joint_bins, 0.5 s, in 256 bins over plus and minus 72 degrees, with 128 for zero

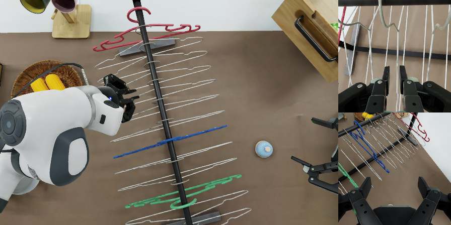R joints 25 -35 -21 -132 26 128 -68, 481 -278 412, 43 58 -69, 86 -49 12, 88. L joints -10 4 -14 -111 -22 140 65, 623 109 252, 34 -40 -85, -92 -34 -20, 17. Camera 467 2 874, 16 0 -99, -2 -100 0

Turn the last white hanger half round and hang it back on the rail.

128 128 128 128 128 128 128 255 134 117 133 137 130 109 115 176
